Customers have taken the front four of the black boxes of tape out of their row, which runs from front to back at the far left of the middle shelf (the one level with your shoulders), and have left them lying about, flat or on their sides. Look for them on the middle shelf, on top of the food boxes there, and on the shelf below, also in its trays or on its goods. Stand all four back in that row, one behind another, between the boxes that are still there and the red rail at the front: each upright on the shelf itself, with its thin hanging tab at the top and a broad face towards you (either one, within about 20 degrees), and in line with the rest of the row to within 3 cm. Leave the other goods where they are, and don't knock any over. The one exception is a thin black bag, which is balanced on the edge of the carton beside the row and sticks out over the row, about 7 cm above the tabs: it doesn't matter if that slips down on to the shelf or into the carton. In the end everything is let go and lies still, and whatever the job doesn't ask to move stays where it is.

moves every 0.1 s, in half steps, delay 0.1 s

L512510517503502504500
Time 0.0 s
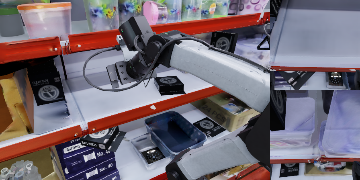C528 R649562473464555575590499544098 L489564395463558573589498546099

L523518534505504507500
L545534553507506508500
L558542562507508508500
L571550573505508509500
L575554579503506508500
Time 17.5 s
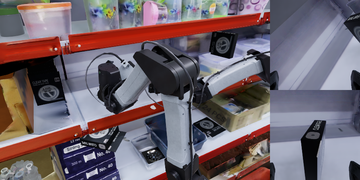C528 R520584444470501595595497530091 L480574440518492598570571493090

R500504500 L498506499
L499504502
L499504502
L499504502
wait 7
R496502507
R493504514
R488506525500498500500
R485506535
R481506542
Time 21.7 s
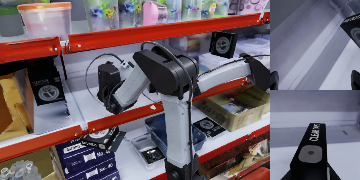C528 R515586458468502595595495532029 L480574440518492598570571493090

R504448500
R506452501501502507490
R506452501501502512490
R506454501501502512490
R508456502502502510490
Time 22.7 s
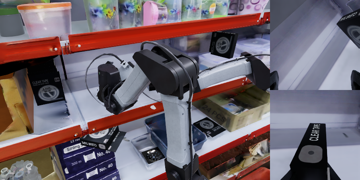C528 R514582458468502595595494532029 L480574440518492598570571493090

R509478500
R506486501
R504496500
R500508500
R498512499
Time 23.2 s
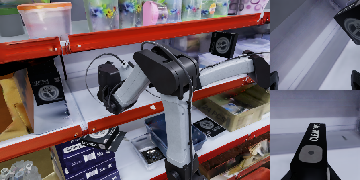C528 R515578458469501595595498531029 L480574440518492598570571493090

R498512499
R498512499
R498512499
R498512499
R498510499
R498510499
R498508499
R498508499
R498508499
R498506499
R498506499
R498506499
R489502504492488512490 L500500500502496505500
R479500505486478524490 L500502500503492513500
R472492511478466540490 L503506499505488518500
R470468516471458555490 L504510497506484523500
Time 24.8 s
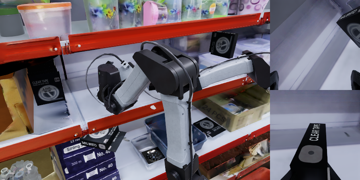C528 R513584459463504593593501537029 L480575440516492598567574494090

R469452518462452564490 L510510498508482529500
R465448516457448568490 L510506498509480531500
R462460513452444565490 L510504498508480533500
R461474507449442562490 L509500495510478534500
R460480505444440559490 L511494496509478536500
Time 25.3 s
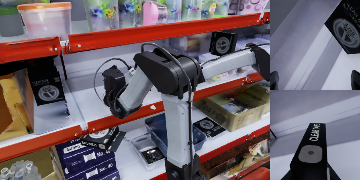C528 R509582465438509578574541554029 L482580440509492599554584501090

R461478503441438556490 L511494496509478536500
R462472499438438552490 L509488495511478537500
R466470497437436547490 L509484495510478538500
R470462492435436541490 L511484496511478537500
R471458490432436538490 L513482500511478537500
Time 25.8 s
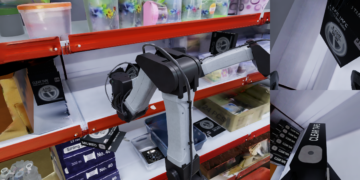C528 R504585470415514550542576550029 L485582441501491600536593508090

R473444491436440535490 L516482504512480535500
R473434491439444537490 L516486508513482533500
R474460494448450528490 L515490514511484528500
R477496497455456518490 L513506520507486521500
R481520493467468508490 L507510530503488513500
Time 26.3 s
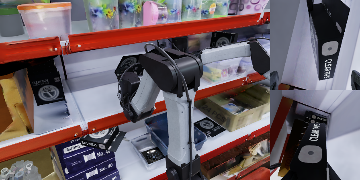C528 R501573473402506521512595529029 L489580444497484599516597516090

R486522488478478505490 L503502539503490508500
R488510488486486502490 L497484552505492507500
R489500490492490503490 L494470562508494506500
R492500494494494504490 L492474543507494504500
R491502496495494502490 L494480521505494503500
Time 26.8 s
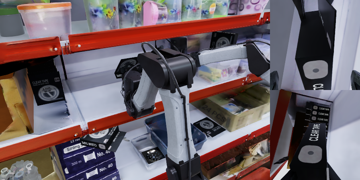C528 R501575472401506513509597522029 L491581454496484599511598517090

R492508498 L492486507504494502500
R496506500 L495486506
L496484504
L497484505
L498488504
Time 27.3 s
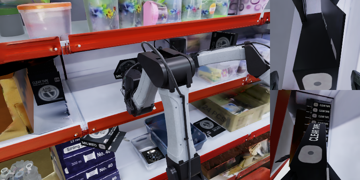C528 R500576472401506511508598520029 L490581454495483598511598517090

L499492502
L499494502
L500496500
hold
hold
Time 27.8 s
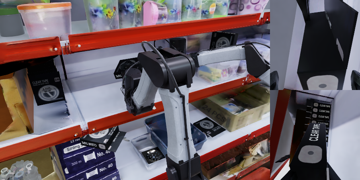C528 R500576472401506511508598520029 L490580455494482598510598518090

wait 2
L494508504499510493460
L488516507500520487460
L490518506500520487460
L494516499499514488471
L500504496501510494482
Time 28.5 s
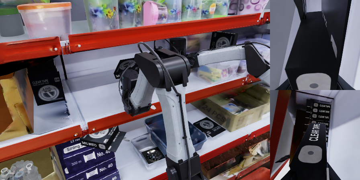C528 R500576472401507511509598520029 L489582457499483599516597517029

L498498495502508496493
L498498495501506498494
L500498496501506498495
L500500496502504501495
L499500497502502501505
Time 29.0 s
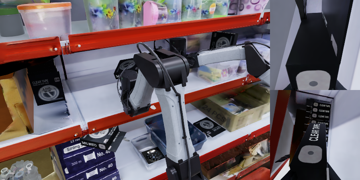C528 R500576472401507510508598520029 L489582456501482598519597517027

hold
hold
hold
R507496499501502503540
R512494499501502503540
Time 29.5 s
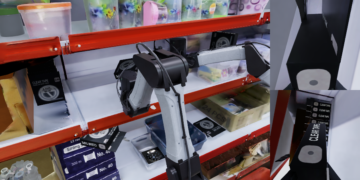C528 R500575472401505510507598521045 L489582456502482598519597517027

R536498495500502500534
R557502493499500497513 L498496499
R578482492502502501506 L493494496501494498500
R588464490507502504500 L489492495503492495500
R592466485514506503500 L478488487507480486500
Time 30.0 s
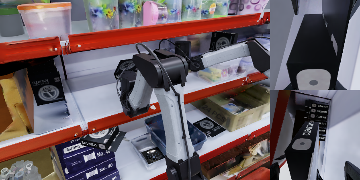C528 R509577472401504513507598521079 L489582456502482598519597517027

R594480482524510501500 L465484476512466477500
R602496479534516494500 L452492461514452462500
R611508479540522491500 L447494449517442453500
R623502481547526490500 L443486440521436448500
R632496481551530487500 L442476431527432446500
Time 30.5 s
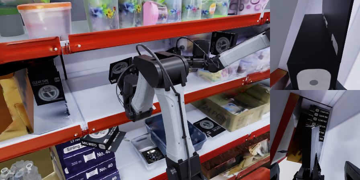C528 R529576468402501521509592538079 L481584451472480594529591528028

R637490481554532486500 L441470422533428447500
R638488479554534485500 L440476414537426447500
R639490480554534482500 L441484411539424448500
R639492480552534481500 L441492406539424448500
R640490482552534481500 L442496405540426451500
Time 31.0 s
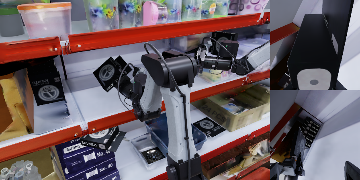C528 R556571462408497538523575562079 L470582440430480568534575557028

R640490487553536479500 L441500406542426452500
R643494495554538477500 L439498416545426455500
R642496501555538478500 L436488426552426459500
R642498510555540478500 L428482438556426463500
R639502517554542476500 L421490443557428466500
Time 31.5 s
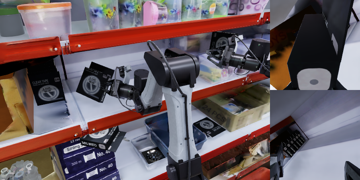C528 R584564461418487556543549575079 L457586428404496527520555581028

R634506526551544474500 L408494452558428473500
R629510533551544474500 L398504458560426478500
R616516542546544474500 L397506469558430486500
R602526546541540471500 L402498476561436494500
R582534545532534471500 L411490481560444505500
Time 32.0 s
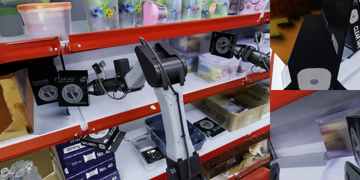C528 R611559471438470573570520568079 L436589424402514484491538592028

R565538544526530470500 L419484487559448511500
R544548542514522471500 L431484490549458513500
R535554542509518473500 L440482495545464518500
R518548522503508479500 L466482492533474519500
R503544504497502483500 L487484491522482515500
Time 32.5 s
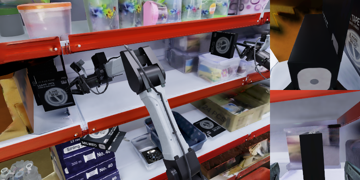C528 R624560482450464579584503554079 L420589425408519466469513594027

R495534491497498487500 L502488487508488511500
R495532491495498491500 L505488489503490508500
R495532491495496491500 L505490489499490506500
R497532492495496493500 L505490489499490506500
R497526492496498494500 L504492491498492504500
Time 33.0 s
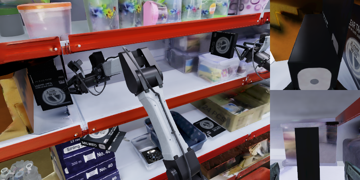C528 R623562482448466579583500555079 L420588424408518464465508593028

R500514496 L504496496
R499506497
hold
hold
hold
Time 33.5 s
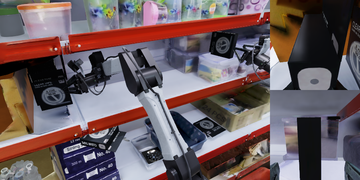C528 R623564481448468579583499555079 L420587423409517461462508592028

hold
hold
R494496504 L490504511
R487492509 L480506522498502499500
R480492519 L472510531
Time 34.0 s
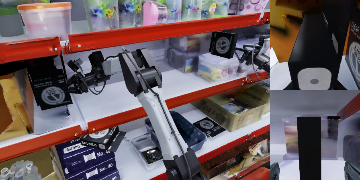C528 R623564481448468579583499555079 L419587425409516462462507592028

R473488527500502500500 L467512535495502497500
R472480535 L466512532
R474476539504504504500 L466512528496502498500
R475480541504504504500 L474518516499500497500
R472484542 L480522508499500497500
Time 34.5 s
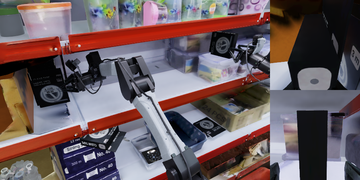C528 R618565487447470579583499555079 L413590432409516462463508592028

R479482530 L485526499
R487482518 L487528496
R494480508 L489530495
R494482508 L491538491
R494482508 L494540490496500496500
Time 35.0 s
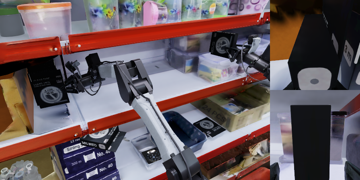C528 R617566490447470580584499555079 L412592434409515462462505593028

R494482508 L493536488494500495500
R496486504 L493530488494500495500
R498492504 L492526489494500495500
R499496502 L492524489496500496500
L494524490496500496500
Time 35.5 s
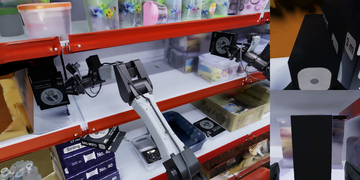C528 R616563491448468579584499554079 L412594433409515462462505592028

L495520491496500496500
L496514496496502496500
L497514496496502496500
L497514496496502496500
L497512496496502494500
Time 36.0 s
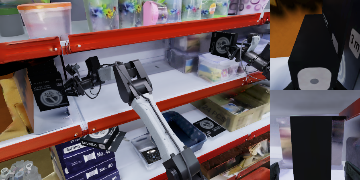C528 R616563491449468580584499554080 L412595433409515461462506592028

L497512496496502494500
L496512498
L496510498
L496510498
L497510496
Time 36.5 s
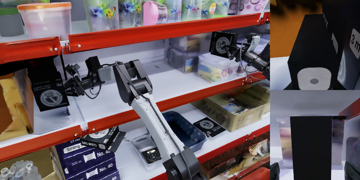C528 R616563491449468580584499554080 L412595433409515461462505592027

L497510496
L497510496
L496510498
L496510498
L496508498
L496508498
L498508499
R500502500500500500460 L496508498497502496524
R502500501500500500460 L496506498497502496524
R502502501500500500463 L503496504500502500513
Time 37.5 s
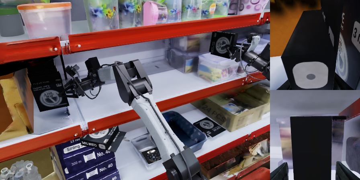C528 R616563491449468579584499554040 L411598431409518462463511592050

R502502501500500500481 L513478513504502506500
R502500501498500499490 L530476521505504507500
R502498501498500499490 L540472527505506507500
R502486501500500500490 L548458530509508509500
R503474499 L555442538514510512500
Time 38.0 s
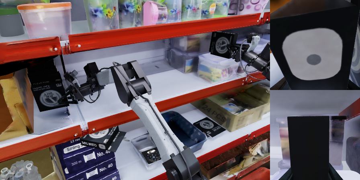C528 R616563491449468580584499554032 L412604430410519461464517592050

R504476497 L558426540516512512500
R504478496 L559424538516512512500
R504480496 L545424531518508513500
R504480496 L531424524518504513500
R504480496 L522426520518502513500
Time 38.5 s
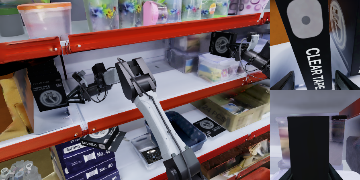C528 R615563492448470580584499554032 L419604433408520466469518594050

R504480496 L521426517518502513500
R504480496 L521426517518502513500
R504484497 L521426517518502513500
R503490499 L517434515516502512500
L512454508511500510500
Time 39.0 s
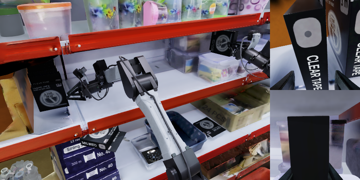C528 R616560491449468580584499554032 L421597435407518469470511595050

L504482500504498504500
L500502496
L499506497
L499508497
L498508499
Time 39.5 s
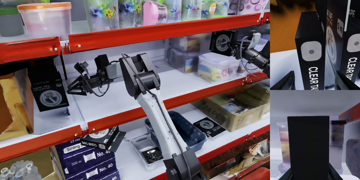C528 R616560491449468580584499554032 L421594436406517469470507595050

L498508499
L500508500
L499506502
L499506502
L497506501
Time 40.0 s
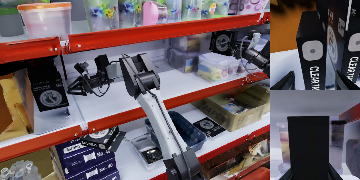C528 R616560491449468580584499554032 L421594435407517468469508595050

L499504502
R480500486502498496490 L504504502503504499540
R461498472506498492490 L510504503507506499540
R440496455508494488490 L519504498511510496519
R434498449509494487490 L526494497515514496500
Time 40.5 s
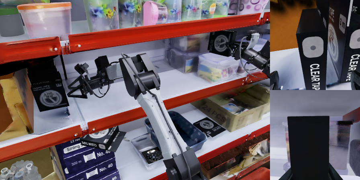C528 R610560487444468577582496558032 L422597434407518469470509595090

R434498449512494486490 L531476500521518497500
R435500450512494484490 L534464503524518496500
R431506455513494482490 L537466503525520495500
R425512458513492482490 L539476502527522495500
R407524458514488476490 L551480501532528494500
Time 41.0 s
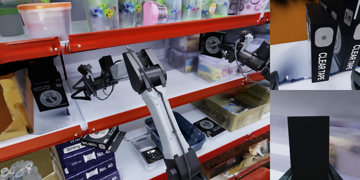C528 R594558475434467567574485565032 L428595433405522479478499598090

R395534455517484470490 L560482501536534491500
R378538449525476468490 L580478497545544486500
R365546444529468463490 L595474493551550483500
R359552442535460461490 L611476488555556478500
R361550438541452462490 L622482487559560476500
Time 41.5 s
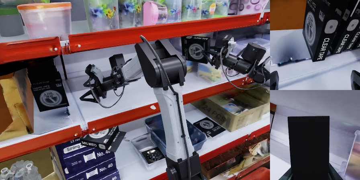C528 R570563466418472550557463573032 L444592428405531508499474596090

R374544440546450465490 L630488486558562468500
R383542440547448468490 L633492488556564463500
R392538440548448475490 L631484496554562453500
R395536441548448479490 L632480499553560448500
R395542446547448481490 L632468505552558441500
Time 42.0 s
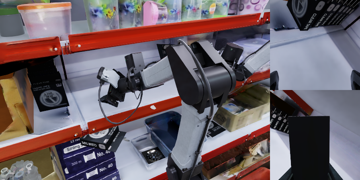C528 R547567458404478516526436572032 L467587420422540549518441578090

R395546446544448484490 L635462507550556435500
R400548446543448490490 L634454513549554433500
R405552444541448494490 L635450516549552433500
R414558444540446495490 L630452522545550435500
R423562448537446498490 L625450526543550436500
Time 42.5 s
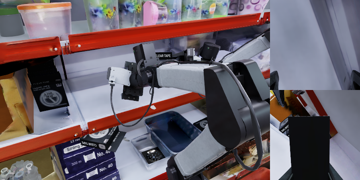C528 R527570452403483480503418557032 L489578419456544578508415552090

R435564452534448499490 L610464534535546444500
R444568455531450500490 L597474539528542452500
R453564459527456500490 L571488546522532464500
R460560463524462501490 L548502553514524476500
R475552470513474500490 L527532558503518481500
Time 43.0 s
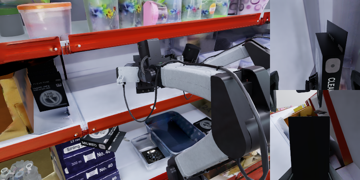C528 R515575448414487451492408539032 L502572427482536592493407535090

R487546476507484499490 L515546559497514487500
R493544483503492495490 L514532540497512492500
R493540488500496496490 L514514521500510496500
R491538491 L515494510505508498500
R491538491 L516490508504508500500
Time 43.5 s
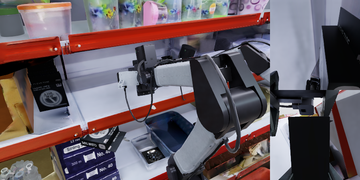C528 R514576446417488445491407535032 L502579433486539591489408538090

R490534493 L517494506503508499500
R493526496 L513494504503508499500
R498512499 L511494505503508499500
L509494504503506499500
L505494503
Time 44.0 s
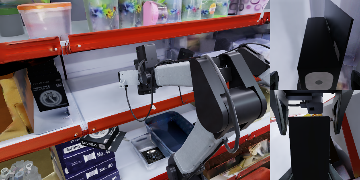C528 R513581444418489444489407535032 L504579434489538592489408537090

L501496503
hold
hold
hold
L497496501
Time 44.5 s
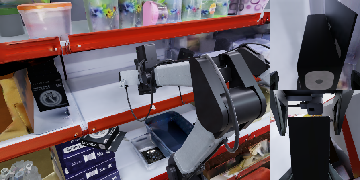C528 R513581444418489444489407535032 L504579434490538592489408537090

L497496501
hold
hold
hold
hold
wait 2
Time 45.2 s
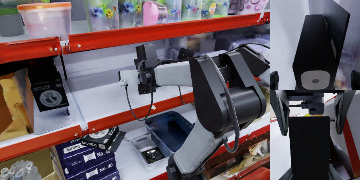C528 R513581444418489445488407535032 L504578434490538592489408537090

hold
R499496502
R499496502 L508500506498496504460
R499496502 L516498512497492505460
R500496500 L513500511497492505460
R500496500 L500502504498490504471
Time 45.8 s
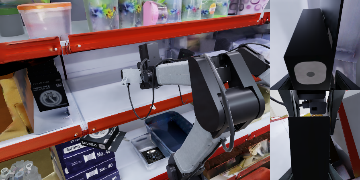C528 R513581445417489445489407535032 L507578436490538592492408537040

L491504500499490502482
L494502499500494500493
L495500497500494500494
L495500497500494500495
L495500497500494500495
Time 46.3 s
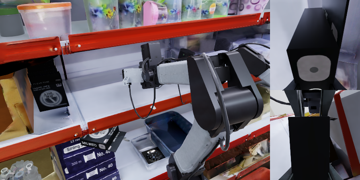C528 R513581445417489446490407536032 L507578436489538592491408538028

L495500497500496500505
L495500497
L495500497
L495500497
L496500498
R508498502502498501529
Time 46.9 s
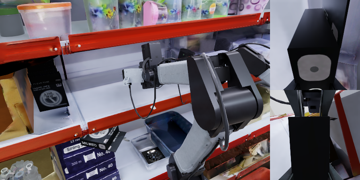C528 R513581445417489446490407536032 L507578436488539591491408538027

R513498504502496501529
R530500517502498501517 L499502497499500502500
R544502528 L504502497
R559504529501510498500 L493504492496496509500
R565504527501518494500 L483506485492492516500
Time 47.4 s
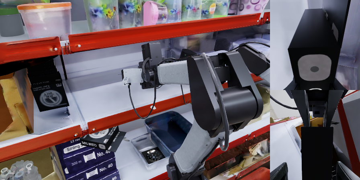C528 R519583445418490443487407534060 L505578436484539591491408538027

R578498501504528491500 L459508471487480531500
R587494478510534489500 L443506461482474540500
R602502470514540485500 L426504450477464551500
R612512473519544485500 L417510441470460556500
R615534483521544484500 L416514436464454560500
